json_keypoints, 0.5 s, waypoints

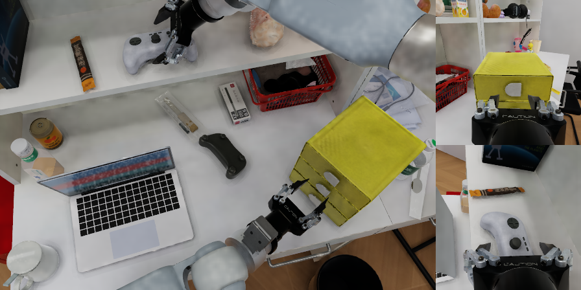R 721 94 371, 33 59 -74, 94 -19 27, 92. L 384 -190 204, 46 -83 -31, -88 -48 0, 56. Camera 175 73 922, 45 -10 -89, -21 -98 0
{"right": {"points": [681.1, 23.0, 459.1, 667.8, 104.3, 355.6, 773.3, 83.4, 385.8]}, "left": {"points": [328.8, -90.3, 241.3, 350.1, -208.5, 203.8, 416.9, -172.1, 204.0]}}

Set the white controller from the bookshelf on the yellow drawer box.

{"right": {"points": [684.8, 23.5, 447.7, 694.3, 100.1, 350.6, 753.7, 88.9, 367.9]}, "left": {"points": [328.6, -90.3, 241.1, 349.9, -208.7, 203.7, 416.8, -172.1, 203.9]}}
